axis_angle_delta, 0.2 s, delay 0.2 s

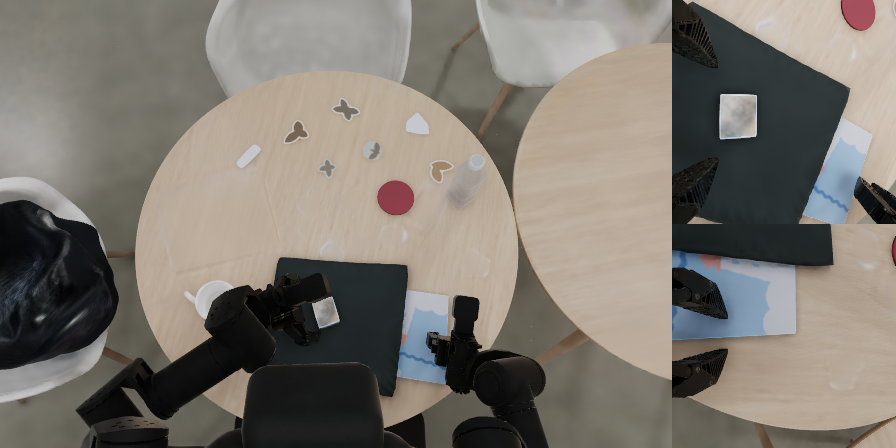R 268 -278 34, 34 -5 -94, -14 -99 0, 37. L 323 24 79, 14 -41 -90, -95 -31 0, 95. Camera 75 -38 1427, 32 1 -95, 1 -100 -1

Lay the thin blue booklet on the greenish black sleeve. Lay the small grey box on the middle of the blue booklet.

right gripper: 3.6
left position: 0.1 -0.7 -1.3; rotation: 0.10 0.71 -0.70 0.5
